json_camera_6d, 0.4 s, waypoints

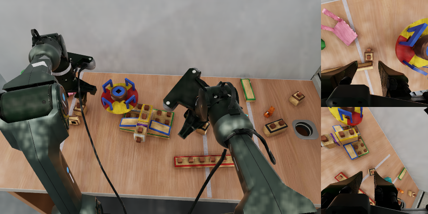R 97 16 690, -5 14 99, 63 -76 14, 27. L -266 -26 792, 0 54 84, 97 21 -13, 54. Camera 712, 0 -58 -81
{"right": {"position": [0.097, 0.016, 0.690], "rotation": [-0.772, -0.634, 0.047, 0.634, -0.761, 0.141], "gripper": 0.027}, "left": {"position": [-0.266, -0.026, 0.792], "rotation": [0.249, -0.812, 0.528, 0.969, 0.211, -0.132], "gripper": 0.054}}

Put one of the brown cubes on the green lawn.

{"right": {"position": [0.096, 0.016, 0.689], "rotation": [-0.775, -0.630, 0.048, 0.630, -0.764, 0.142], "gripper": 0.028}, "left": {"position": [-0.268, -0.015, 0.804], "rotation": [0.238, -0.795, 0.559, 0.971, 0.191, -0.141], "gripper": 0.054}}
